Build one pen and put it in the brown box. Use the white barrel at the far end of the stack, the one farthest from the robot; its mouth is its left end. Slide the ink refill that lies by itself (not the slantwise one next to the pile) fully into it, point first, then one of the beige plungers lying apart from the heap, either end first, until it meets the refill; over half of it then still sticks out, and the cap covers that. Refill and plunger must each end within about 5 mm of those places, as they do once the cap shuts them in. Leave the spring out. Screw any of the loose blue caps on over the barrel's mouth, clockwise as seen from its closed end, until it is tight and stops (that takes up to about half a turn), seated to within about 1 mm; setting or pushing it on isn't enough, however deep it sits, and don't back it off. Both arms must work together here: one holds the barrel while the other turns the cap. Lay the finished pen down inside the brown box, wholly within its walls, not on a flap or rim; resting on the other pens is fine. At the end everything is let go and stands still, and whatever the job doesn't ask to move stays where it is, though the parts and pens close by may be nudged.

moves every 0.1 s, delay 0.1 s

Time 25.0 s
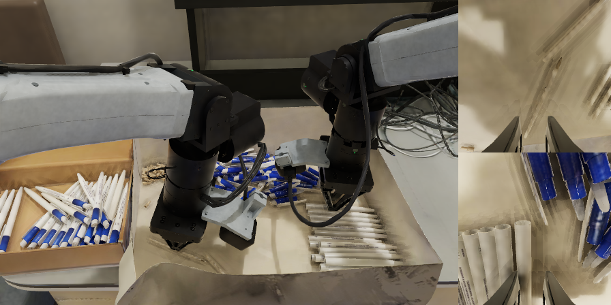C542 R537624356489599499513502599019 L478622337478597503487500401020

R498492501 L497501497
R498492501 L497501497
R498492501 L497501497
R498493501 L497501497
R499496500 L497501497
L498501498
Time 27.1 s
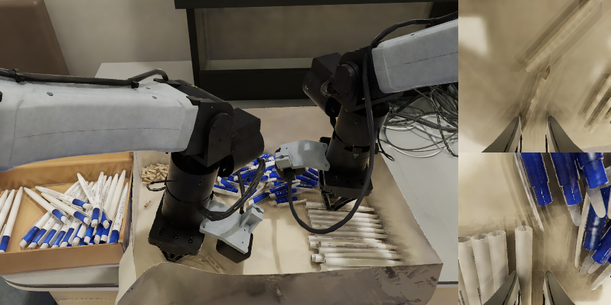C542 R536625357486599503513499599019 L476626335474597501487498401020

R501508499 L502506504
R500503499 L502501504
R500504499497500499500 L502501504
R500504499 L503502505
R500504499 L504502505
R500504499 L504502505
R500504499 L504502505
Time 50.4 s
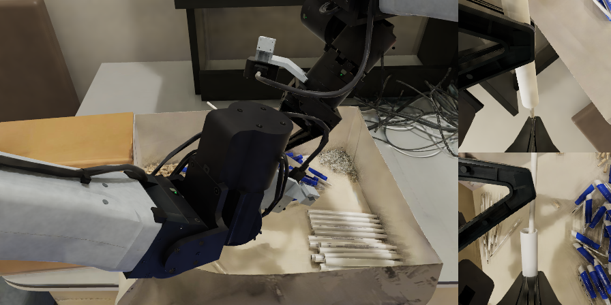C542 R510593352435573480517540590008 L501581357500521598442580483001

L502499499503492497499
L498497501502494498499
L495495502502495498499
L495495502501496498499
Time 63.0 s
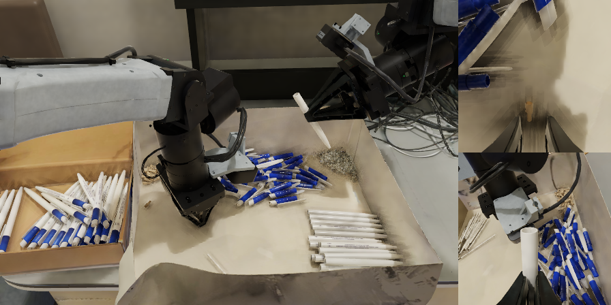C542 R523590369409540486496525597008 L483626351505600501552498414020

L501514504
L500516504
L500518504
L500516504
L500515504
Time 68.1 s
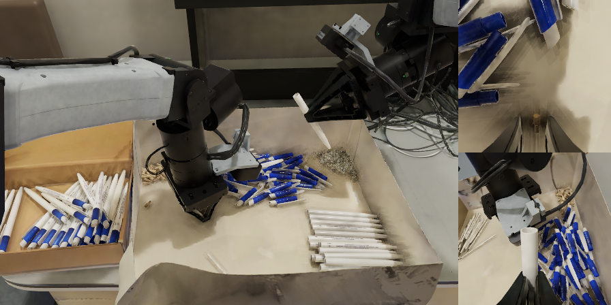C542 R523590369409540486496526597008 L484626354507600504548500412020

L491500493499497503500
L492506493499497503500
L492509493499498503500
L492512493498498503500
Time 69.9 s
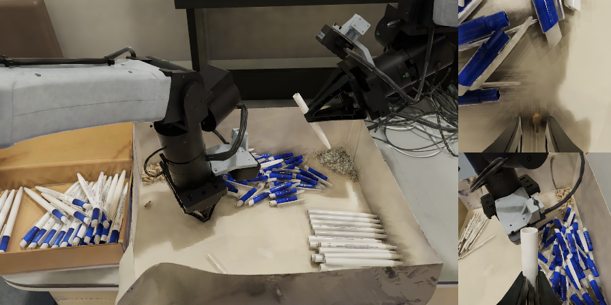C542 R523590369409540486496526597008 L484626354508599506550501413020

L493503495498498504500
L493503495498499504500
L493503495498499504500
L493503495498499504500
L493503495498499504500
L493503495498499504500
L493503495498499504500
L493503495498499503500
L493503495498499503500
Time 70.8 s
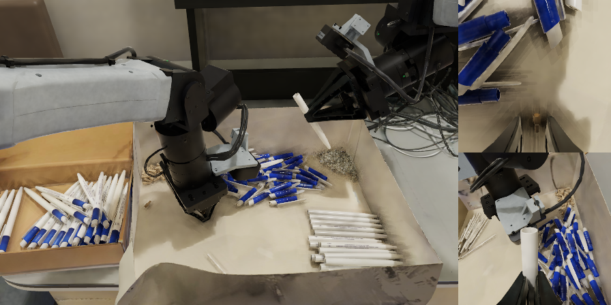C542 R523590369409540486496526597008 L484626354508600506550501413020

L493503495498499503500
L494503495498499503500
L491498493498501504500
L489493491499502504500
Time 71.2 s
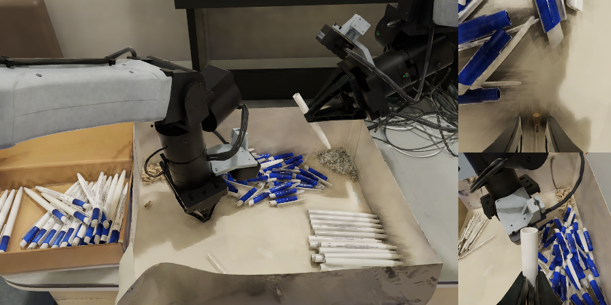C542 R523590369409540486496526597008 L484626354508600506551501414020

L489494491499502504500
L489494491499502504500
L492500492498502503500
L494506493498502502500
L494509493498502502500
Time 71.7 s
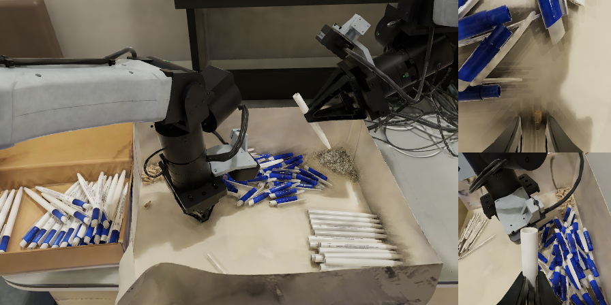C542 R523590369409540486496526597008 L484626354507600506551502414020

L494512493498502502500
L494514493498502502500
L494516493498501502500
L494515493497501503500
L493514492497501503500
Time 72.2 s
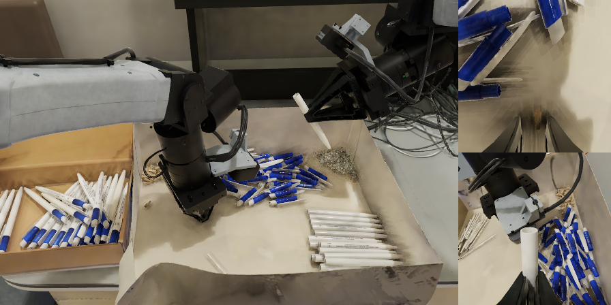C542 R523590369409540486496526597008 L484626354507600507550503414020

L493509493497501503500
L494503493497501503500
L494503493497501503500
L494504494497501503500
L494504493497501503500
L494504494497501503500
L494504493497501503500
L494504494497501503500
L494504494497501503500
L494504493497501503500
L494504493497501503500
L494504493497501502500
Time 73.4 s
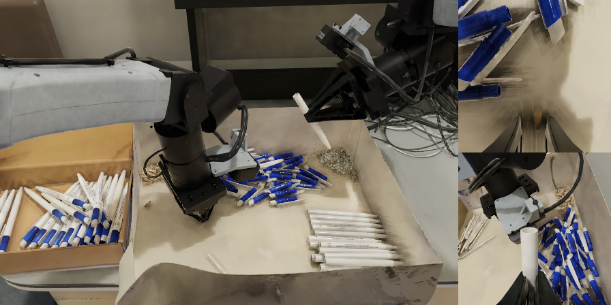C542 R523590369409540486496526597008 L484626354507600507550502414020

L494504494497501502500
L494504494497501503500
L494504493497502503500
L493499492498502503500
L492494491498503503500
L492494491498503503500
L492494491498503503500
L493500492497502503500
L494506493497502502500
L494509493497502502500
L494512492497502502500
L494514492497502502500
L494517492497502502500
L494515492497502502500
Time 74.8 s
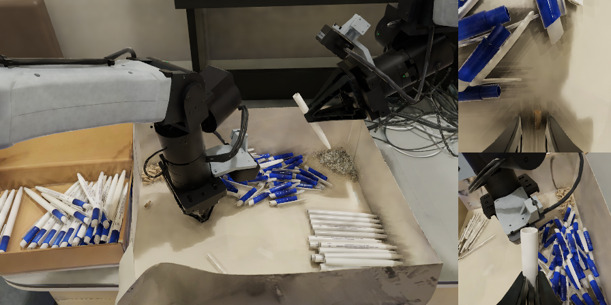C542 R523590369409540486496526597008 L484626354507600507550503413020

L494514492497502502500
L494509491497502503500
L494504491496502503500
L494504492496502503500
L494504493497502502500
L494504493497502502500
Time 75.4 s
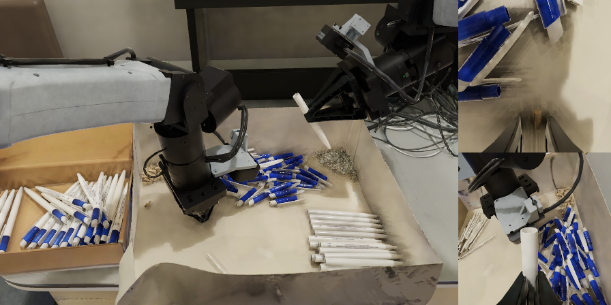C542 R523590369409540486496526597008 L484626354507600507550503413020

L494504492497502502500
L495504492497502502500
L495504492497502502500
L495504493497502502500
L494504493497502502500
L494504493497502502500
L495504492497502502500
L495504492497502502500
L495504492497502502500
L494504493497502502500
L497503496498501501500
L500503499500500500500
L500503499500500500480
L500503499500500500480
L498503500500500500493
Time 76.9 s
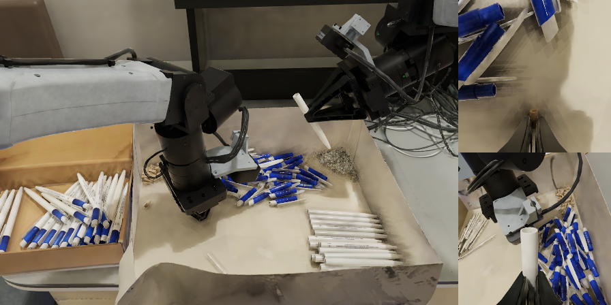C542 R523590369409540486496526597008 L484626353506600506549502413005

L500502500
L500502500
L500502500
L500502500
L500502500
L500502500
L500502500
L500502500
L500502500
L500502500
L500502500
L500502500
L500502500
L500502500
L500502500
L500502500
L500502500500500500514
L500501500500500500511
L498501496498500501509
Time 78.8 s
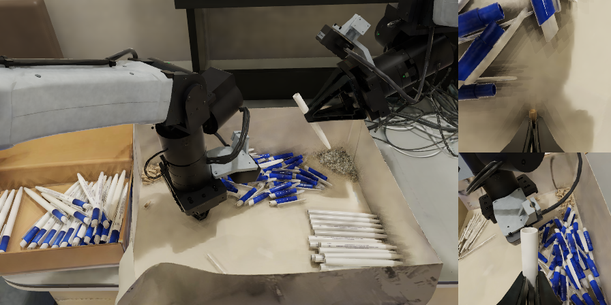C542 R523590369409540486496526597008 L483626354505600507549504413009

L498502491496500500500
L498502491495500500500
L497502490495500500500
L498502492496500500500
L499502492496500500500
L499502492496500500500
L499501492496500500500
L498501493496500500500
L498502493496500500500
L498502493496500500500
L499502492496500499500
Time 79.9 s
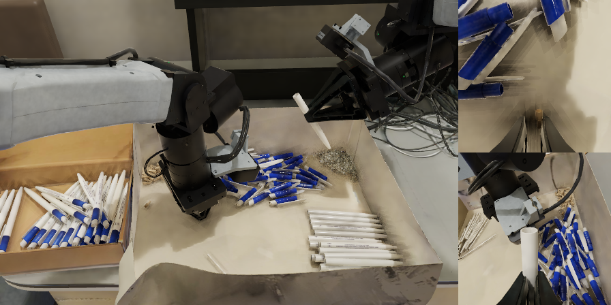C542 R523590369409540486496526597008 L483626354504600508549505413013

L499501492497500499500
L499502492496500499500
L499502492496500499500
L499502492496500499500
L499502492497500499500
L499502492496500499500
L499502492497500500500
L497498492497500501500
L495493492497500502500
L494494492496500502500
L495494493496500502500
L498496497
L501499500
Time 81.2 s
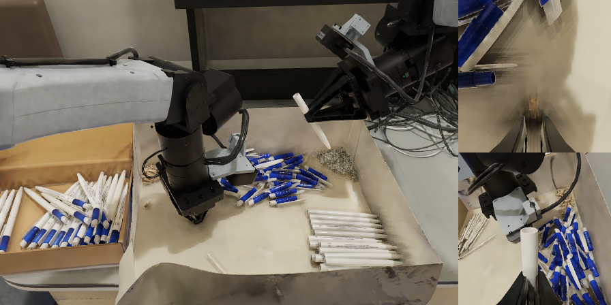C542 R523590369409540486496526597008 L481626352502600505549503413013

L502501501501500498500
L503503502
L503503503
L503503502
L502503501
L502503501
L502503501
L502503501
L502503501
L502503501
L502503501
L502503501
L502503501
L502503501
L502503501
L503500504502500498500
L505496507504500498500
L505497507504500498500
L505497507504500497500
L503499507503500498500
L503501506502500498500
L503501506503500498500
L504501506503500498500
L504501506503500498500
L504501506503500498500
L503501506503500498500
L503501506503500498500
L504501506503500498500
L504501506503500498500
L504501506503500498500
L503501506503500498500
L503501506503500498500
L503501506503500498500
L504501506503500498500
L505496508504500498500
L506492510505500497500
L506492510505500497500
L506492511505500497500
L505495509504500498500
L503499507502500498500
L502501505
L502503504501500499500
L502503503
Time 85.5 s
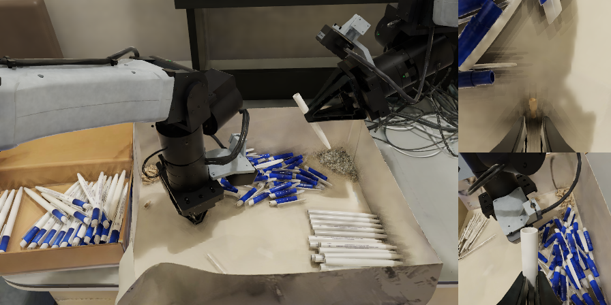C542 R523590369409540486496526597008 L481626352501600504549503413013

L502503503
L503503504
L502503504
L502503504
L503503504
L503503504
L503503504
L503503504
L502503504
L502503504
L503503504
L503503504
L503495503
L504487503499500499500
L505487504
L506487505
L506491505502500497500
L506494505503500496500
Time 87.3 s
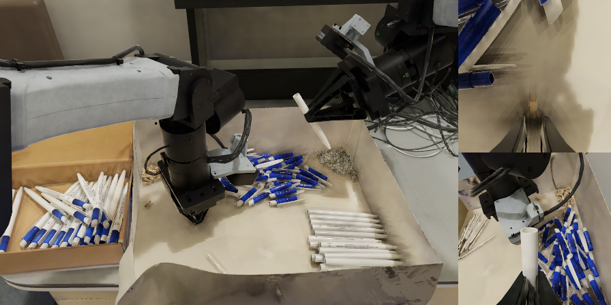C542 R523590369409540486496526597008 L481626352499600502549502413013

L506494506503500496500
L506494505503500496500
L506494505502500496500
L506494505502500496500
L506494505502500496500
L506494505503500496500
L506494506503500496500
L505494505503500497500
L505494504502500497500
L505494504502500497500
L505494504502500497500
L505494504502500497500
L505494504503500497500
L506494506503500496500
L508494508504500496500
L508494508504500496500
L508494508504500496500
L507494508504500496500
L507494507504500496500
L507494507504500496500
L507494507504500496500
L506494507504500496500
L506494507504500496500
L507494507504500496500
L507494507504500496500
L507494507504500496500
L506494507504500496500
L507494507504500496500
L506494505503500497500
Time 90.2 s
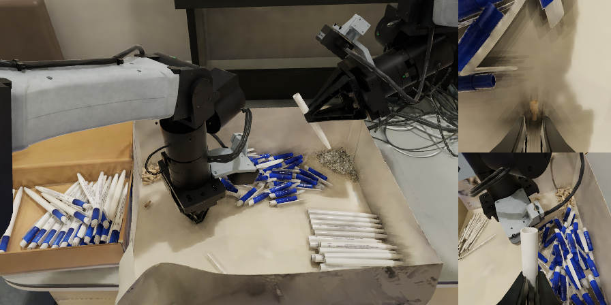C542 R523590369409540485496526597008 L482626353500600502549502413013

L504495504502500497500
L503495502
L501495499
L501495498
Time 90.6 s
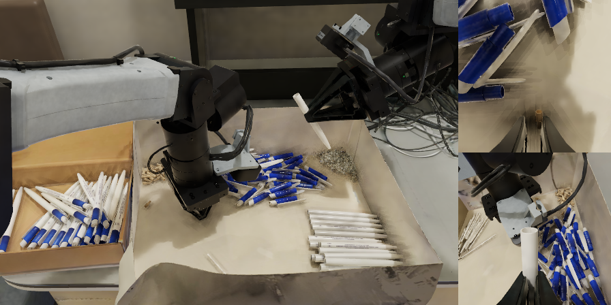C542 R523590369409540485496526597008 L483626354502600505549503413013

L501495498
L501495498
L501495498
L500495498
L501495498
L501495498
L501495498
L500495498
L499495496498500500500
L497496494
L496495495
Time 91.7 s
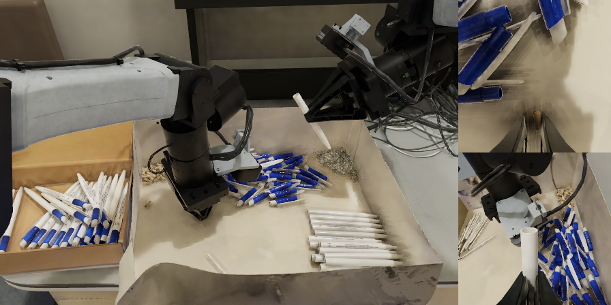C542 R523590369409540485496526597008 L483626354503600504549503413013

L496495495
L496496495
L496496495
L496496495
L496496495
L496496495
L497496495
L497496497
L498495497
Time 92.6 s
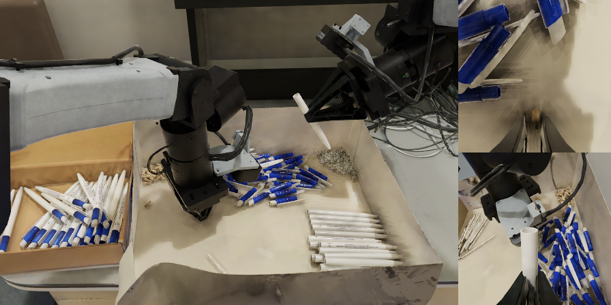C542 R523590369409540485496526597008 L483626354503600505549503413013

L498496497
L498496497
L498496497
L498496498
L498496498
L498496498
L498496498
L498496498
L497496496498500501500
L496496495497500502500
L496496495
L498496497
L500495500
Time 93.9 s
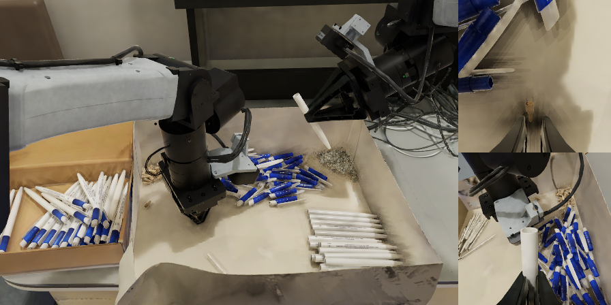C542 R523590369409540485496526597008 L482626352501600502549501413013

L501495502
L501495503
L502495504
L502495504
L502495504
L502495504
L502495504
L502495504
L502495504
L502495504
L503495506503500499500
L504495508503500498500
L504495508503500498500
L504495507503500498500
L504495506503500498500
L503495506503500499500
L503495506
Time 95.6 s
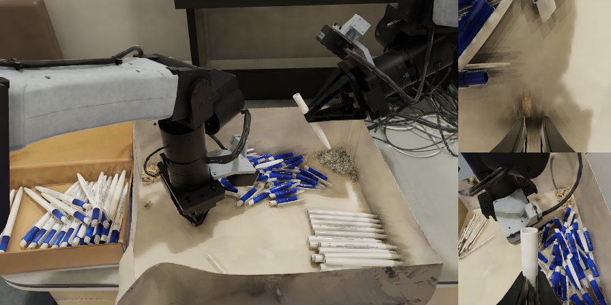C542 R523590369409540485496526597008 L482626351500600501549500413013

L503495505
L503495505
L503495505
L503495506
L503495505
L503495505
L503495505
L503495505
L508494513506500497505
L512494520509500494505
L512494519509500494500
L510494516507500495500
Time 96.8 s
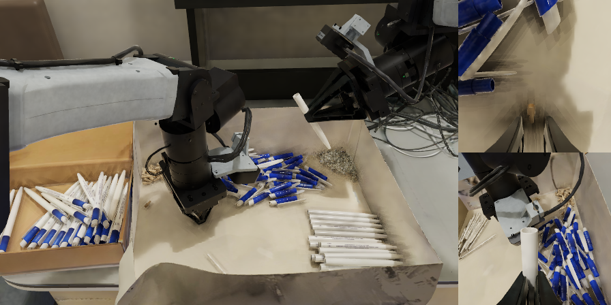C542 R523590369409540485496526597008 L483626353503600504549502413017

L502495505502500499500
L496496495498500502500
L496496495
L497496497
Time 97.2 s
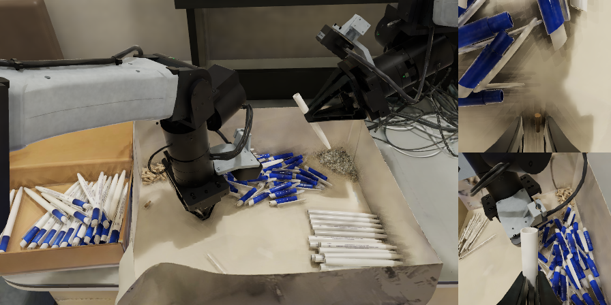C542 R523590369409540485496526597008 L484626354504600505549503413018

L499496500
L500495501
L501496502
L501495502
L501495503
L501495503
L501495503
L501495503
L501496503
L501495503
L501495503
L501495503
L501495503
L498502497499500501500
L494508492497500502500
L494509491497500502500
L494509491496500502500
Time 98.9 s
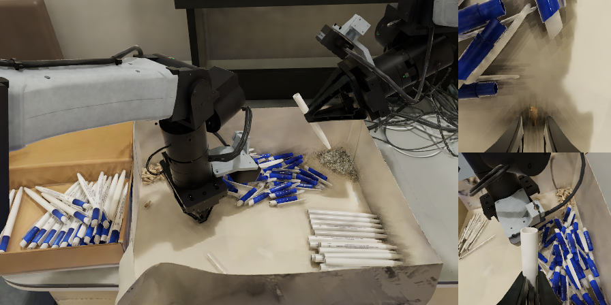C542 R523590369409540485496526597008 L483626353503600504549502413018

L496506494497500502500
L498504497498500501500
L498503497
L498504497
L498504497
L498504497
L498504497
L498504497
L498504497
L498503497
L498503497
L498503497
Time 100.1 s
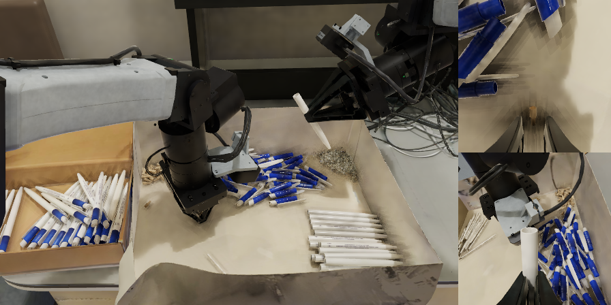C542 R523590369409540485496526597008 L483626353503600504549502413018

L498503498
L500503500
L500503501
L500503502
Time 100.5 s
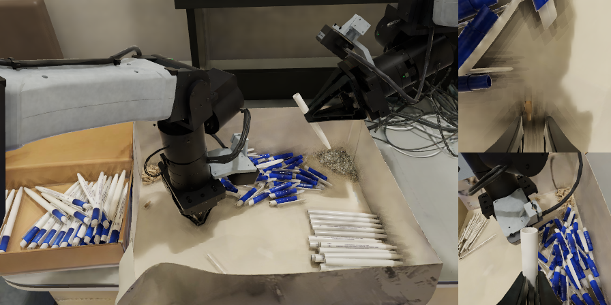C542 R523590369409540485496526597008 L482626352502600502549501413018

L500503502
L500503502
L500503502
L500503502
L500503501
L500503501
L501503501500500500482
L501503500500500500482
L501503500500500500493
L501503501
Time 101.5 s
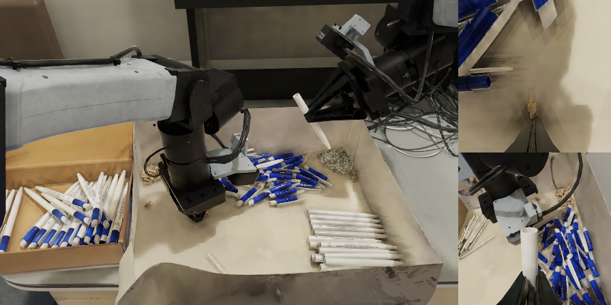C542 R523590369409540485496526597008 L482626352502600502549501413001

L501503500
L501503500
L501503500
L501503500
L501503500
L501503500
L501502500
L501502500
L500502500
L501502500
L501502500
L501502500
L501503500
R497501498 L501494500
R495502497500499500493 L501485500
R493503496500498499493 L501476500
R491501495 L501468501
R488502493500497498493 L501457503506504501499
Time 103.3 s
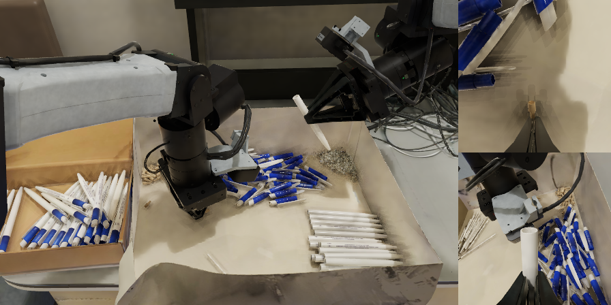C542 R523591369409540485496526596008 L483624352502600502549501413001

R487503492500496498493 L501449503511508503499
R487504491500496497493 L504449509518513504499
R488505491500496497492 L509445517525518504499
R488506491500496496493 L511444518529522506499
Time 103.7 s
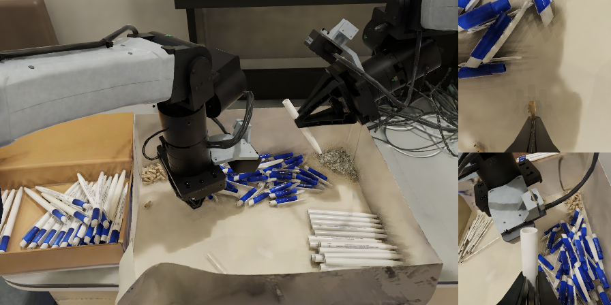C542 R518591367410540482492526596008 L483617353500600507544506410001

R487507491500496496493 L509449517530523509499
R487507490500496496493 L505453516530523512499
R487508490500496496493 L504454516530523513499
R489508491500496495493 L504451517530522514499
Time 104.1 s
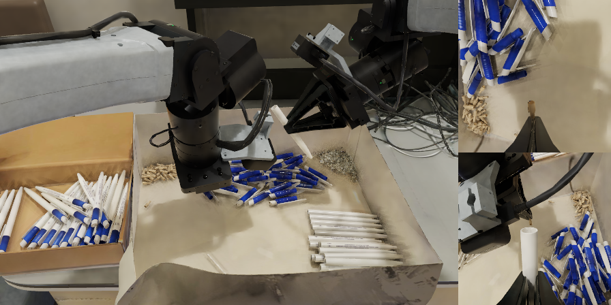C542 R514592364412541478488526596008 L487608355496596528521529407001

R489508491500496495493 L505447517531521515499
R490508491500496496493 L505443517532519516499
R490508491499497496493 L505442516532518517499
R491508492499497496493 L504440515533516518499
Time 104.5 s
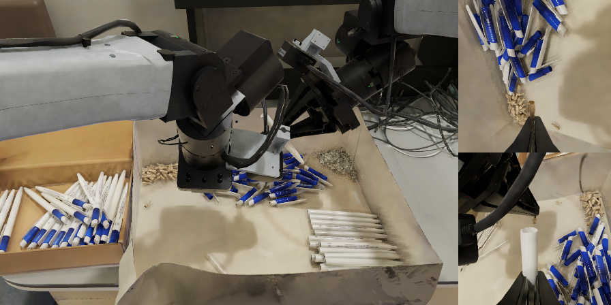C542 R511592361414543474485526595008 L489601356492586550495550413001

R491508492499497496493 L503439514533515519499
R492509493500497496493 L502437513533512520499
R492509493500497496493 L502434512533510521499
R493509494500497496493 L502431510532508521499
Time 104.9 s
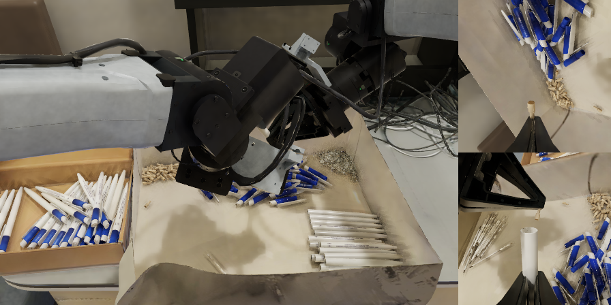C542 R508593359415544472482527595008 L491593357487570570469564430001

R493509494500498496493 L500430508532505522499
R494509494499498496493 L498430505530502521499
R495509495499498496493 L497431503529499519499
R495508495499498496493 L496437501525497518499
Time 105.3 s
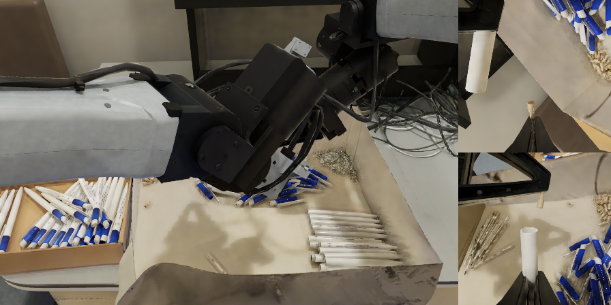C542 R506594357416546470481527594008 L493584358482548586447568450001

R496508495499498497493 L495443500523495517499
R496508495499498497493 L495449499520494515499
R496508495499498497493 L494455497517493513499
R497508496499499497493 L494462497514493508499
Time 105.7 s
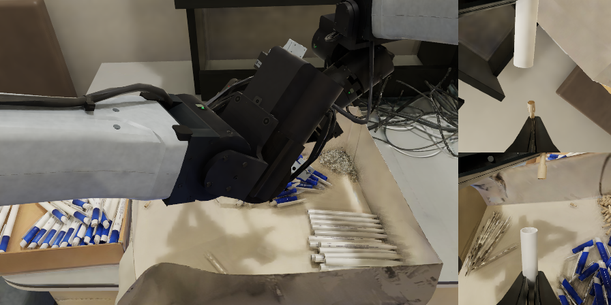C542 R504594356417546469479527594008 L494575359475530592434564461001

R498508497499499497493 L494470497510494503499
R499508498499499497493 L498481497507497500499
R499508498499499497493 L502490496504499498499
R499508498499500497493 L506497496504501498499
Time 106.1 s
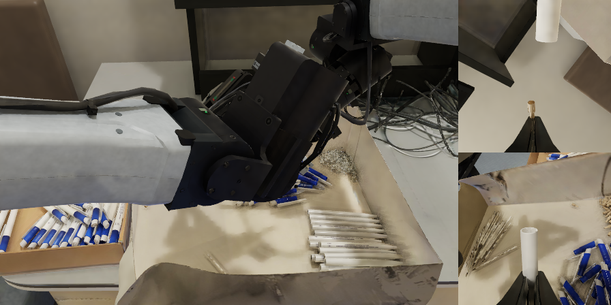C542 R504594356417546468479527594008 L494571359472523593431562464001

R499508498499500497492 L508503495503501498499
R499507498499500497493 L510508495502502498499
R499507498 L511509496501502497499
R499507498 L509506496501502497499
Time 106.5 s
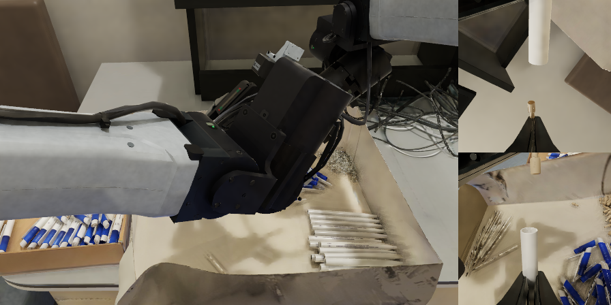C542 R504594356417547468479527594008 L496575358473524593429561464001

R499507498 L508502497502502496499
R499507498 L503499497501501498499
R499507498 L499498497500500500499
R499507498 L498495498
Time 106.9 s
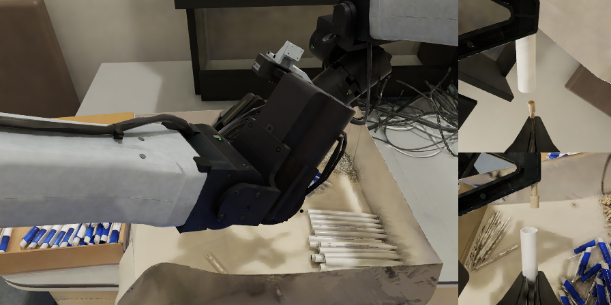C542 R504594356418547468479528594008 L497579358475526593428560465001

R499506498 L498495498
R499504499 L499493498
R500503500 L499492498502499498499
L499492499502499498499
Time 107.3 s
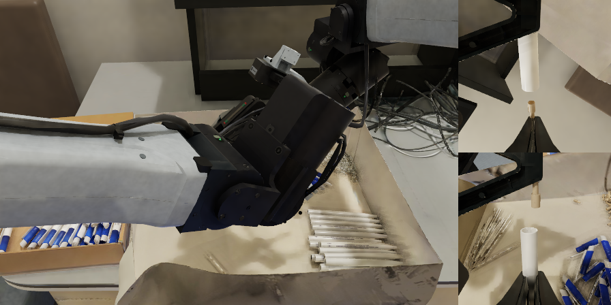C542 R504596355418548468479528594008 L497579357475526593427558464001

L499492499503499498499
L499492499503498498499
L499491499503498498499
L499491499503498498499
L499491499503498497499
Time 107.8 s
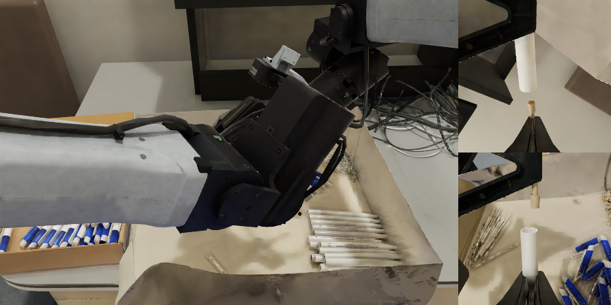C542 R504596355419548468479528594008 L497580357475527593426557464001

L499490499503498497499
L500490499503499497499
L500489499503499497499
L499484499505498496499
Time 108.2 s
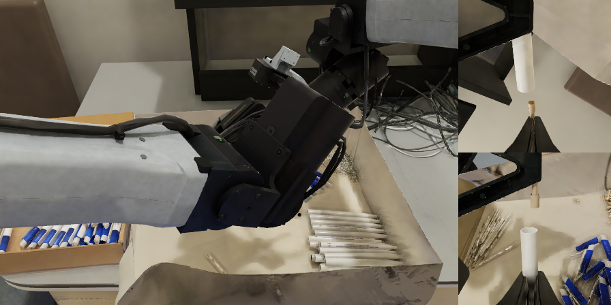C542 R504596355419548468479528594008 L497580357475527593426557464001

L497479499507497495499
L498481499506497496499
L498484499505497496499
L498484499505497497499
L498484499505497497499
L499487499504498497499
L500490499503499498499
L500490499503499498499
L500490499503499498499
L500490499503499498499
L500490499503499498499
L499490499503499498499
L500490499503499498499
L499491499503499498499
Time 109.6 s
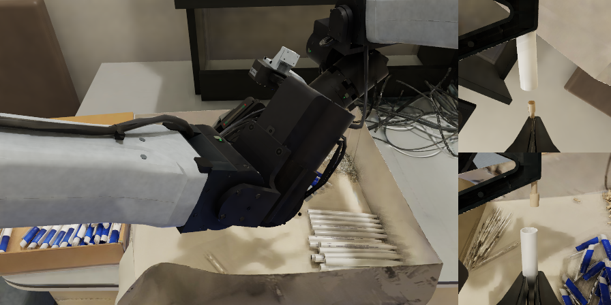C542 R504596355419548468479528594008 L497580357475527593427558464001

L499491499503499498499
L499491499503499498499
L499492499
L498492499
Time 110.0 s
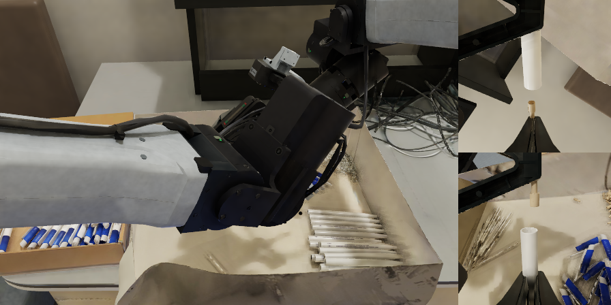C542 R504596355419548468479528594008 L497580357475526593427559464001

L498492498
L498492498
L498492498
L498492498
L498492498
L498493498
L498492498
L498492498
L498492499
L498492499
L499501498498501501499
L501509497495503503499
L502510497495503503499
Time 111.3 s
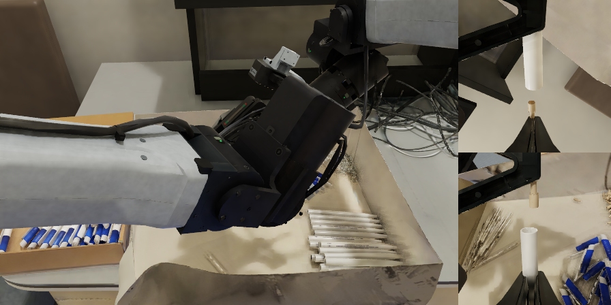C542 R504596355419548468480528594008 L497580357476526593427559464001

L504510498495504501499
L503507498496503501499
L503505499497503500499
L502504499
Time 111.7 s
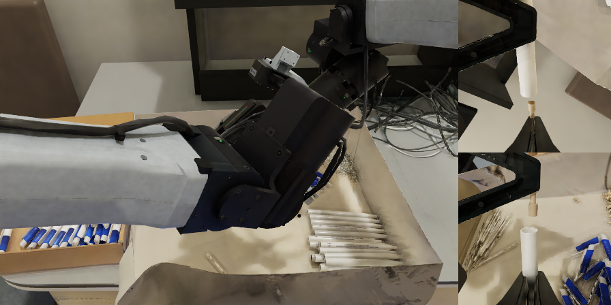C542 R504596355419548468480528594008 L498581357477529593426557464001

L502504499
L501503499
L501503499
L500503499
